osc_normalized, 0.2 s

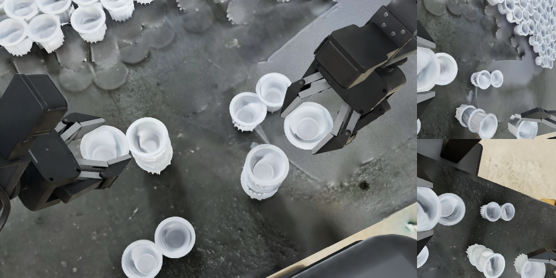R 289 -172 199, -13 58 -80, 98 21 0, 51. L 374 61 190, 15 -71 -69, -98 -21 0, 53. Camera 162 21 753, 28 -13 -95, -42 -91 0

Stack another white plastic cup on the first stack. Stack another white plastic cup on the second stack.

[-0.029, 0.149, -0.023, 0.008, 0.016, -0.013, 0.16, 0.034, -0.151, -0.019, -0.010, 0.001, 0.011, 0.22]
